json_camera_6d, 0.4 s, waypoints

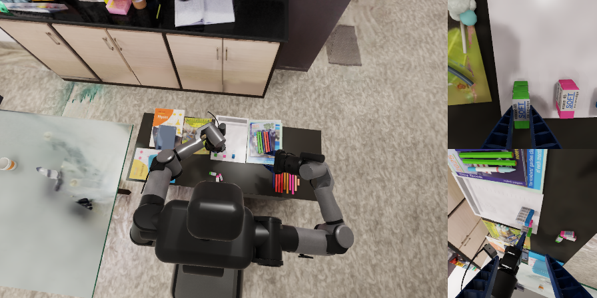R 220 55 1080, -56 -13 82, -10 99 9, 54. L -51 18 1273, -1 30 95, 99 11 -2, 16. Camera 1266, 1 -30 -95
{"right": {"position": [0.220, 0.055, 1.080], "rotation": [0.820, 0.032, 0.572, -0.098, 0.991, 0.086], "gripper": 0.054}, "left": {"position": [-0.051, 0.018, 1.273], "rotation": [0.112, -0.947, 0.302, 0.994, 0.110, -0.023], "gripper": 0.016}}

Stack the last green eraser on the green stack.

{"right": {"position": [0.220, 0.055, 1.080], "rotation": [0.820, 0.030, 0.571, -0.097, 0.991, 0.087], "gripper": 0.055}, "left": {"position": [-0.050, 0.016, 1.264], "rotation": [0.112, -0.947, 0.302, 0.994, 0.110, -0.023], "gripper": 0.029}}
